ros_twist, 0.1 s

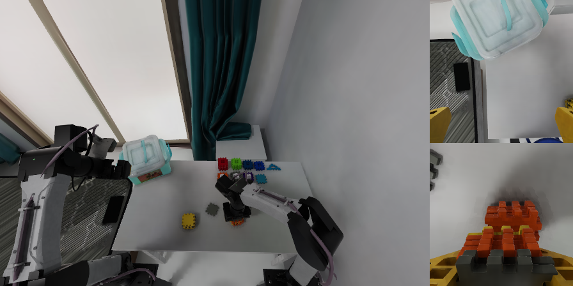R 218 -101 56, -2 -1 -100, 21 -98 1, 44. L 274 352 320, 49 0 -87, -2 -100 -2, 94. Camera -56 -26 840, 67 3 -75, 4 -100 -1

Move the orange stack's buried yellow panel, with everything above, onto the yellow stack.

right_twist: {linear: {x: -0.012, y: 0.135, z: 0.094}, angular: {x: 0.02, y: -0.02, z: -0.08}}
right_gripper: {position: 0.040}
left_twist: {linear: {x: 0.000, y: 0.000, z: 0.000}, angular: {x: 0.00, y: 0.00, z: 0.00}}
left_gripper: {position: 0.094}
